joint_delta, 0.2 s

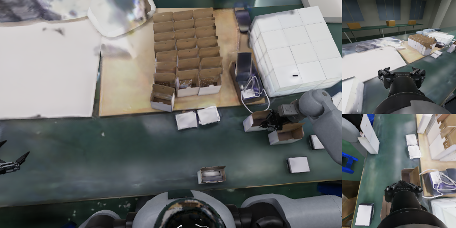R joints -122 -5 68 98 22 -2 -70, 349 -406 79, -1 34 -94, 100 2 0, 2. L joints 135 -40 -114 -92 -40 24 76, 306 584 257, 73 -40 -56, -48 -88 0, 102. Camera 96 24 1178, 30 -2 -95, -8 -100 0

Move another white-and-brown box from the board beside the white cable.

R491495495495503505509523
